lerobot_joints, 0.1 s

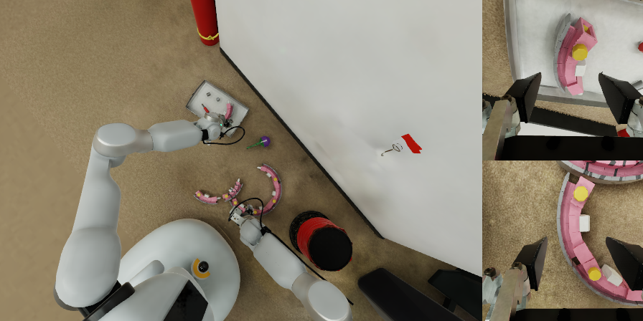R joints 20 83 -110 88 61 -30 0, 270 23 92, -3 17 -99, 98 22 1, 65. L joints 10 -42 52 -62 67 -12 32, 511 440 84, 37 19 -91, -45 89 0, 65. Camera 382 164 1267, 4 5 -100, 76 -65 0
{"right_j1.pos": 19.7, "right_j2.pos": 82.9, "right_j3.pos": -109.6, "right_j4.pos": 87.7, "right_j5.pos": 61.0, "right_j6.pos": -30.2, "right_j7.pos": -0.2, "right_grip.pos": 66, "left_j1.pos": 10.4, "left_j2.pos": -41.8, "left_j3.pos": 51.5, "left_j4.pos": -62.2, "left_j5.pos": 66.5, "left_j6.pos": -11.9, "left_j7.pos": 32.0, "left_grip.pos": 67}

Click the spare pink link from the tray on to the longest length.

{"right_j1.pos": 19.5, "right_j2.pos": 82.7, "right_j3.pos": -109.4, "right_j4.pos": 87.7, "right_j5.pos": 61.0, "right_j6.pos": -30.3, "right_j7.pos": -0.2, "right_grip.pos": 67, "left_j1.pos": 10.1, "left_j2.pos": -41.6, "left_j3.pos": 51.6, "left_j4.pos": -62.1, "left_j5.pos": 66.7, "left_j6.pos": -12.2, "left_j7.pos": 31.9, "left_grip.pos": 68}
